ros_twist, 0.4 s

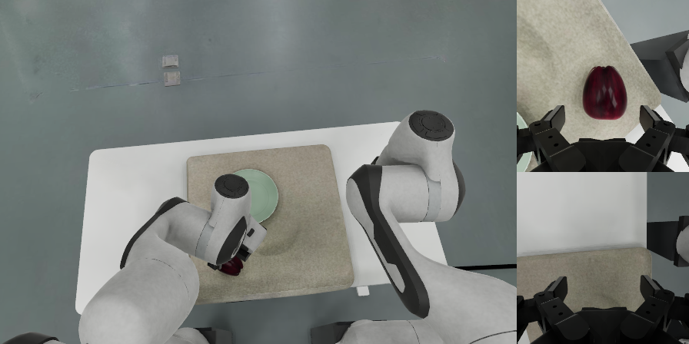R 324 -249 306, -3 0 -100, -100 1 3, 85. L 251 119 136, -20 12 -97, -79 57 23, 85. Camera 32 28 1155, 41 0 -91, -4 -100 -2

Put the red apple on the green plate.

right_twist: {linear: {x: 0.000, y: 0.000, z: 0.000}, angular: {x: 0.00, y: 0.00, z: 0.00}}
right_gripper: {position: 0.085}
left_twist: {linear: {x: -0.014, y: 0.008, z: -0.065}, angular: {x: 0.00, y: 0.00, z: 0.00}}
left_gripper: {position: 0.085}
